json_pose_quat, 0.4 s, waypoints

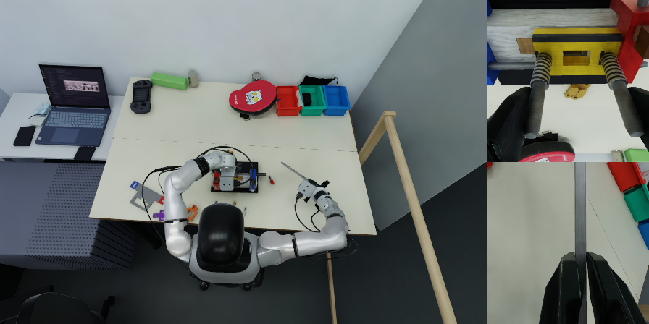R 316 -315 111, 81 23 -54, 57 -49 66, 8. L 337 14 136, 26 1 -97, -2 100 0, 70. Camera -155 -40 1126, 48 0 -88, 3 -100 2
{"right": {"position": [0.316, -0.315, 0.111], "rotation": [0.145, 0.731, 0.484, 0.460], "gripper": 0.008}, "left": {"position": [0.337, 0.014, 0.136], "rotation": [0.132, -0.010, 0.991, 0.003], "gripper": 0.070}}

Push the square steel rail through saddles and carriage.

{"right": {"position": [0.318, -0.289, 0.111], "rotation": [0.219, 0.604, 0.552, 0.532], "gripper": 0.000}, "left": {"rotation": [0.131, -0.009, 0.991, 0.003], "gripper": 0.029}}
